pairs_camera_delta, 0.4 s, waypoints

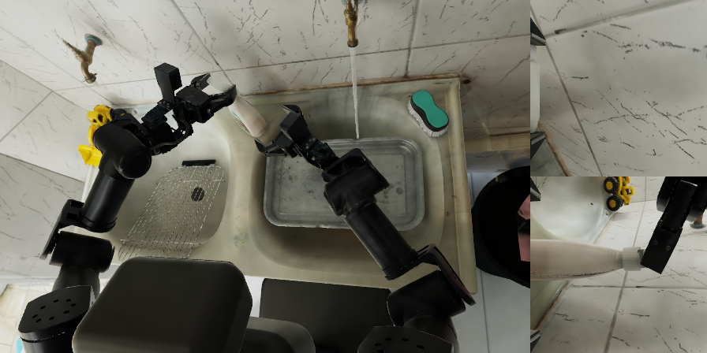R 6 -144 870, -66 -51 55, 64 -77 5, 107. L -109 -235 825, 59 -65 47, 80 45 -39, 79. Camera 867, -29 -28 -91

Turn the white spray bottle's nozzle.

R: position x=-17 y=-12 z=+11 rotation rx=-0.5 ry=-1.3 rz=-3.9 | L: position x=+0 y=-1 z=+1 rotation rx=+0.5 ry=+0.4 rz=+0.7 grip=-41
